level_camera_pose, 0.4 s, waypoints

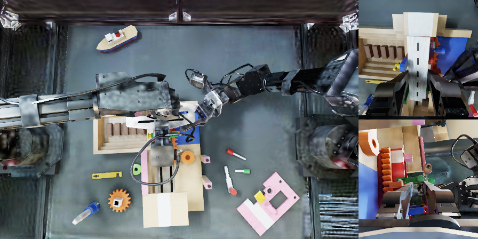R 20 580 53, -83 -6 -56, 0 -99 10, 18. L -51 562 63, -11 99 -10, 99 11 8, 28. Camera 699, 0 99 12, 100 0 0
R505645263417494444500401510018 L487640266489599490599511508028

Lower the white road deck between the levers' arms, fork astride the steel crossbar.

R506644264417494445501400510019 L487640266489599490599512508000
